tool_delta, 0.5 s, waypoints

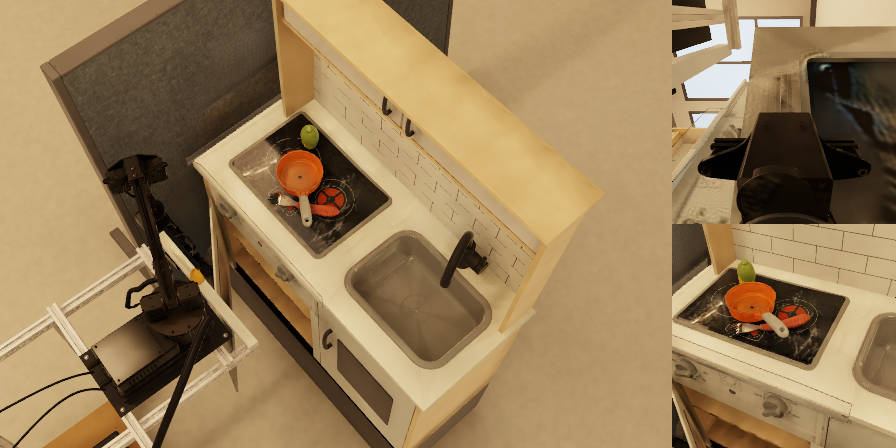R -261 1539 678, 67 -1 -74, 1 100 0, 7. Camera 1390, 0 89 46, 100 0 0

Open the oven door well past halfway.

R541501440502507500493
